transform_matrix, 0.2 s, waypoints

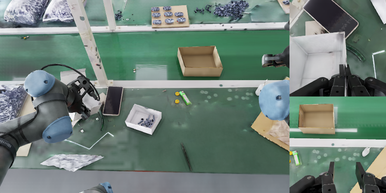R 477 -380 329, 55 3 -83, 2 -100 -2, 36. L 411 281 132, 28 -11 -95, -74 -65 -14, 3. Camera -9 -6 851, 56 6 -83, 3 -100 -5
right matrix: 0.833 0.016 0.553 0.477 0.001 -1.000 0.027 -0.380 0.554 -0.022 -0.833 0.329; gripper: 0.036
left matrix: 0.608 -0.743 0.279 0.411 -0.748 -0.654 -0.113 0.281 0.266 -0.140 -0.954 0.132; gripper: 0.003

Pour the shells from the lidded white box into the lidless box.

right matrix: 0.833 0.017 0.553 0.477 0.002 -1.000 0.027 -0.380 0.553 -0.022 -0.833 0.329
left matrix: 0.610 -0.658 0.442 0.445 -0.616 -0.745 -0.257 0.317 0.498 -0.115 -0.860 0.103; gripper: 0.000
